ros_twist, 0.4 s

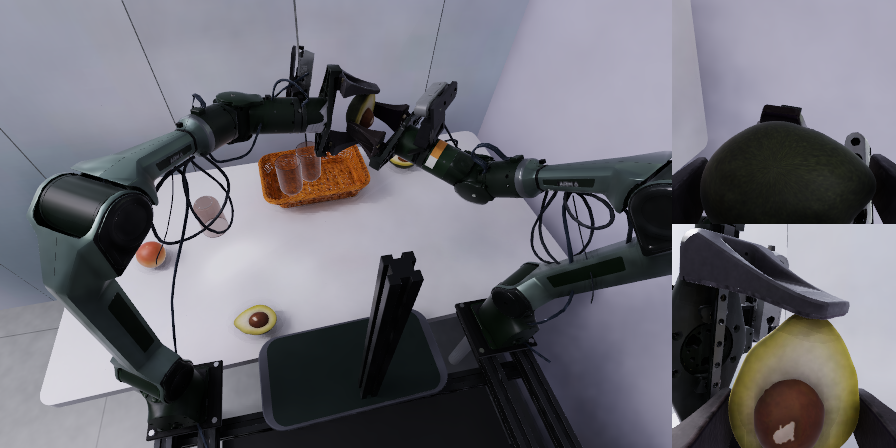R 305 -94 358, 72 68 14, 69 -73 4, 64. L 305 -93 368, 8 -98 -18, 2 -18 98, 90. Camera -202 70 727, 60 -13 -79, -22 -98 0

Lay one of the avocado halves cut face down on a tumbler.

right_twist: {linear: {x: -0.001, y: -0.001, z: -0.003}, angular: {x: 0.00, y: 0.02, z: 0.00}}
right_gripper: {position: 0.091}
left_twist: {linear: {x: 0.003, y: -0.001, z: 0.000}, angular: {x: 0.00, y: 0.00, z: 0.01}}
left_gripper: {position: 0.084}
